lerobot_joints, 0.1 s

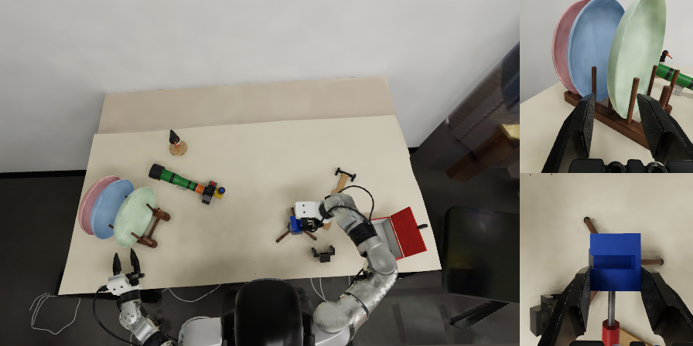R joints -69 -63 71 17 35 11 66, 303 -130 72, -3 52 -86, 100 3 -2, 40. L joints 16 21 40 9 -37 -16 -32, 216 398 93, 97 25 5, 25 -97 8, 37. Camera 29 24 1023, 43 -3 -90, -3 -100 1
{"right_j1.pos": -69.3, "right_j2.pos": -62.7, "right_j3.pos": 70.7, "right_j4.pos": 16.7, "right_j5.pos": 34.6, "right_j6.pos": 10.9, "right_j7.pos": 65.7, "right_grip.pos": 48, "left_j1.pos": 16.3, "left_j2.pos": 21.4, "left_j3.pos": 39.7, "left_j4.pos": 9.0, "left_j5.pos": -37.2, "left_j6.pos": -16.4, "left_j7.pos": -31.6, "left_grip.pos": 44}

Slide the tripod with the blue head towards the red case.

{"right_j1.pos": -68.7, "right_j2.pos": -62.4, "right_j3.pos": 70.6, "right_j4.pos": 17.8, "right_j5.pos": 34.5, "right_j6.pos": 10.1, "right_j7.pos": 64.7, "right_grip.pos": 0, "left_j1.pos": 16.6, "left_j2.pos": 21.6, "left_j3.pos": 40.0, "left_j4.pos": 9.1, "left_j5.pos": -37.2, "left_j6.pos": -16.4, "left_j7.pos": -31.6, "left_grip.pos": 43}
